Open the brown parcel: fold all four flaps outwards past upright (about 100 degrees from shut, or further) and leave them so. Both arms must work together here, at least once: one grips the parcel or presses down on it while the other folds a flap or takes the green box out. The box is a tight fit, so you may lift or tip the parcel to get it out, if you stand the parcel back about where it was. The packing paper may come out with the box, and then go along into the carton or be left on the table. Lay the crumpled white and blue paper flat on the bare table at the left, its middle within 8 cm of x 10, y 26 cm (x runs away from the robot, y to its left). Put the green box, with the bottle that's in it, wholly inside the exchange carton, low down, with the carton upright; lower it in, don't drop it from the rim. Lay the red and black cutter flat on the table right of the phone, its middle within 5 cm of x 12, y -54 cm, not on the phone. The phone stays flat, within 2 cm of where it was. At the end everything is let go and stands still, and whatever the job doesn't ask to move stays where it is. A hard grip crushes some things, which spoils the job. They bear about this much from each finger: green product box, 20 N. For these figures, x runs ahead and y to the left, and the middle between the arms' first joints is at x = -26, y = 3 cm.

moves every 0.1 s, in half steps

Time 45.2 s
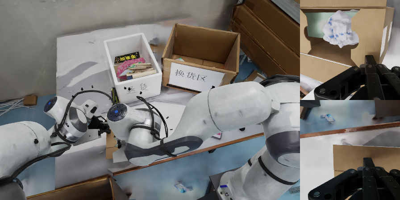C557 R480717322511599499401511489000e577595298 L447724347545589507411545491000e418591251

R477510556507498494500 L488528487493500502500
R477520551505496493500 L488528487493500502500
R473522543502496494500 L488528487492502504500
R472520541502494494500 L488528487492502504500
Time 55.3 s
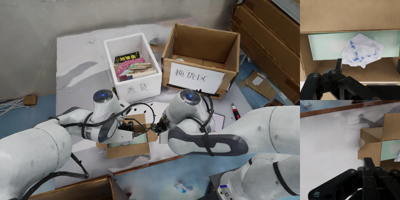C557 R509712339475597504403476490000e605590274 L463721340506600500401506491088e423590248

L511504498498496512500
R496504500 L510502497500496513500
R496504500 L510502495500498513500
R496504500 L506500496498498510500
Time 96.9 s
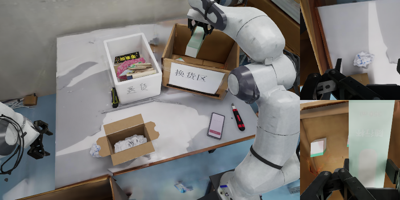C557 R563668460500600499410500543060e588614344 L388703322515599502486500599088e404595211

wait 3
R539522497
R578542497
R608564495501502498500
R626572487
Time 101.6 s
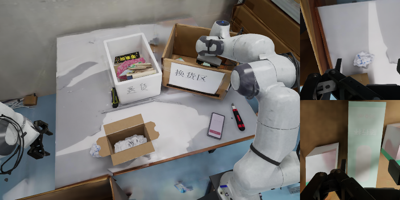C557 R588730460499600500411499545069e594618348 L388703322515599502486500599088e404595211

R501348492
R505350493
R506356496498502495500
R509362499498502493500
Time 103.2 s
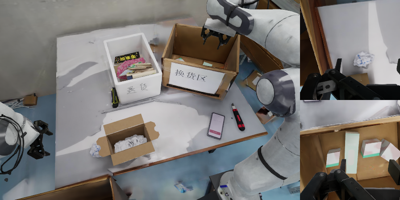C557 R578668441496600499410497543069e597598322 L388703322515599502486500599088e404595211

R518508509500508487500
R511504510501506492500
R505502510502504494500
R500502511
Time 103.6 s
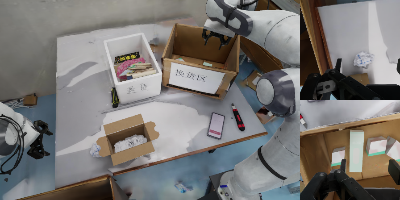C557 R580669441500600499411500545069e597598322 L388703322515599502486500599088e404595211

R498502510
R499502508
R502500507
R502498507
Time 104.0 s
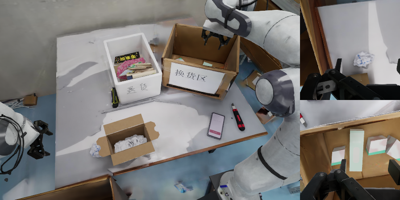C557 R580669442500600500411500546069e596598322 L388703322515599502486500599088e404595211

R502498505
R500498504
hold
hold
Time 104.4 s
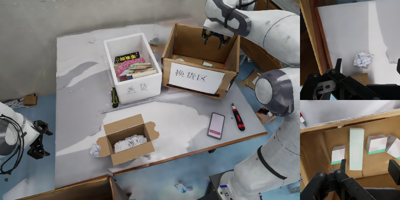C557 R580669443500600500411500546069e596598323 L388703322515599502486500599088e404595211

hold
hold
hold
hold
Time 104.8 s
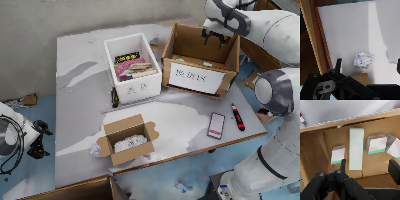C557 R580669443500600500411500546069e596598323 L388703322515599502486500599088e404595211

hold
hold
hold
hold
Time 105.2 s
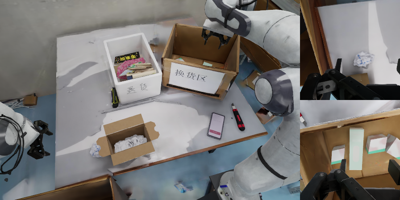C557 R580669443500600500411500546069e596598323 L388703322515599502486500599088e404595211

hold
hold
hold
hold
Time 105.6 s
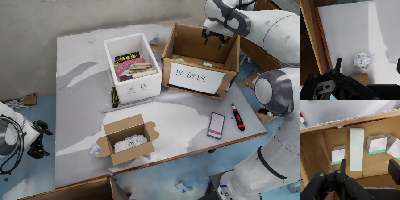C557 R580669442500600500411501546069e596598323 L388703322515599502486500599088e404595211

done
